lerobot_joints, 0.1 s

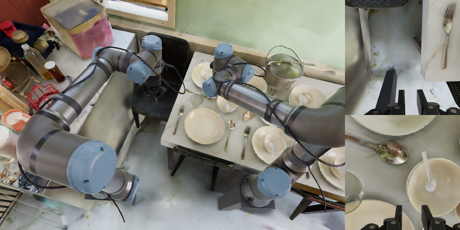R joints -51 -98 -106 -72 85 -325, 480 -201 151, 1 -15 -99, 7 -99 15, 28. L joints -105 -88 -103 -89 91 1, 375 149 233, -14 4 -99, -27 -96 0, 19. Camera -177 30 1049, 49 2 -87, 5 -100 0
{"right_j1.pos": -50.9, "right_j2.pos": -97.7, "right_j3.pos": -106.1, "right_j4.pos": -71.9, "right_j5.pos": 84.8, "right_j6.pos": -324.8, "right_grip.pos": 32, "left_j1.pos": -104.7, "left_j2.pos": -87.7, "left_j3.pos": -103.3, "left_j4.pos": -88.6, "left_j5.pos": 90.8, "left_j6.pos": 0.6, "left_grip.pos": 21}

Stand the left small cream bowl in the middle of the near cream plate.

{"right_j1.pos": -51.0, "right_j2.pos": -98.2, "right_j3.pos": -105.5, "right_j4.pos": -72.0, "right_j5.pos": 84.7, "right_j6.pos": -324.9, "right_grip.pos": 32, "left_j1.pos": -104.7, "left_j2.pos": -87.7, "left_j3.pos": -103.3, "left_j4.pos": -88.6, "left_j5.pos": 90.8, "left_j6.pos": 0.6, "left_grip.pos": 22}
